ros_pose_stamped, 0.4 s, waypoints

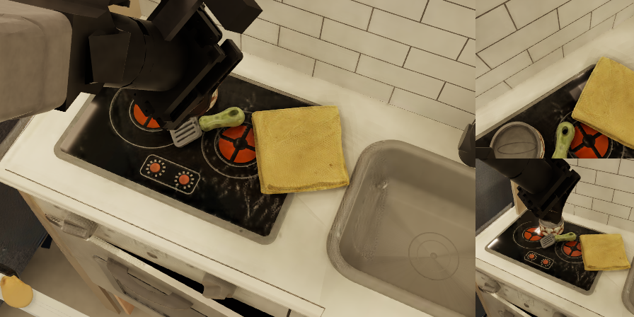R 385 17 168, 62 -28 -74, -51 -85 -11, 33. Camera 92 -169 675, 43 19 -88, 41 -91 0
pose: {position: {x: 0.3849, y: 0.0167, z: 0.1682}, orientation: {x: 0.892, y: -0.270, z: 0.361, w: 0.047}}
gripper: {position: 0.0328}

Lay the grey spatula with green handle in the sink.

pose: {position: {x: 0.3802, y: 0.0169, z: 0.1397}, orientation: {x: 0.889, y: -0.298, z: 0.342, w: 0.061}}
gripper: {position: 0.0330}
